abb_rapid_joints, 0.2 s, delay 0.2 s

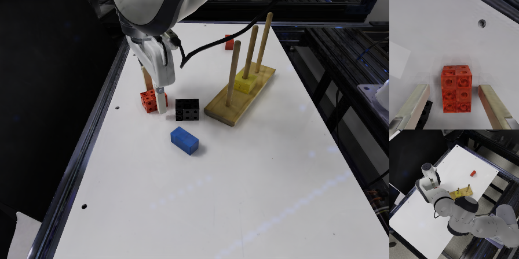R joints 42 52 -49 -100 50 128 -12, 649 -5 29, -1 0 -100, 46 -89 0, 72. Camera 562 454 402, -2 -68 -73, -100 1 2
MoveAbsJ [42.4,52.5,-49.2,-99.9,49.6,128.4,-11.6], vmax, fine, tool0;
g_MoveTo 72.2;

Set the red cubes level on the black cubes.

MoveAbsJ [41.1,53.0,-48.0,-99.2,50.3,129.2,-13.7], vmax, fine, tool0;
g_MoveTo 71.8;
